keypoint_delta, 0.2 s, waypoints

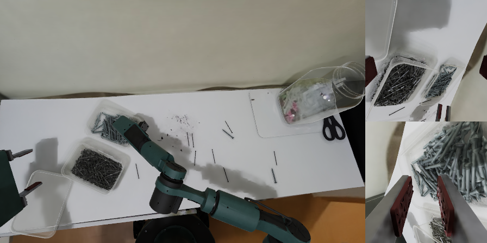R -128 625 153, -55 67 49, 49 74 -46, 19. L -350 573 25, 14 88 46, -17 -44 88, 86. Camera 697, 9 96 28, 100 -10 0

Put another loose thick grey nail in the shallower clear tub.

R500492499497496503501503499 L500500500
